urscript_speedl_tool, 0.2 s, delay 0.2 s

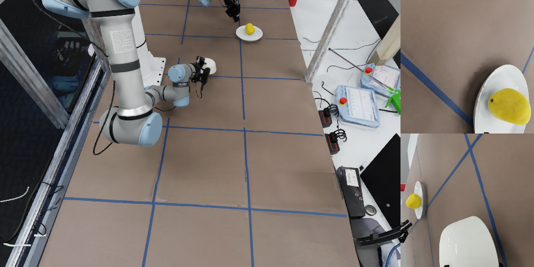R 12 904 1081, 41 53 75, -25 85 -46, 57. L 250 923 1616, 42 77 -48, 50 -64 -58, 22. Camera 986, 0 82 57, 100 1 0

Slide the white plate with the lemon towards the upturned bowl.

speedl(in_tool([-0.001, 0.036, 0.022, 0.00, 0.00, 0.00]), a=5) # right
rq_move(204) # right
speedl(in_tool([-0.001, 0.001, 0.025, 0.00, 0.00, 0.00]), a=5) # left
rq_move(194) # left
